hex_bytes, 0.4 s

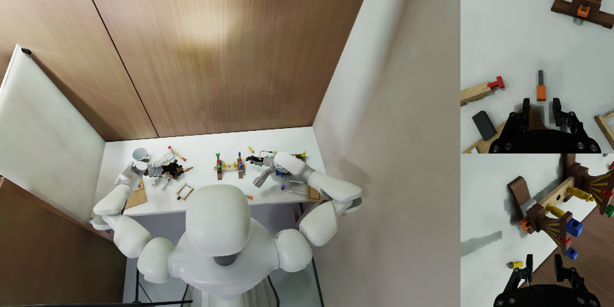R 83 1189 677, -59 68 43, -72 -69 12, 30. L -322 1257 665, 68 64 36, 46 1 -89, 31. Camera 1298, -2 85 52, 100 3 0

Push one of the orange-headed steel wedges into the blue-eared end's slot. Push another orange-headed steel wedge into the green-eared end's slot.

9298F772A70082A47F946800800800800800800935
